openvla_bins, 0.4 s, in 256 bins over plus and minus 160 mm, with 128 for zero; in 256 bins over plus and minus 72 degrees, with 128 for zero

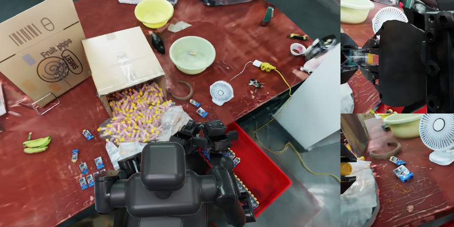R 201 74 1227, -26 -38 89, 1 92 39, 20. L 164 76 1222, 58 -33 74, 2 92 39, 24. Camera 1282, -1 -47 -88

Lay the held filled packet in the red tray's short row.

128 128 128 128 128 128 18 128 127 127 128 128 128 103
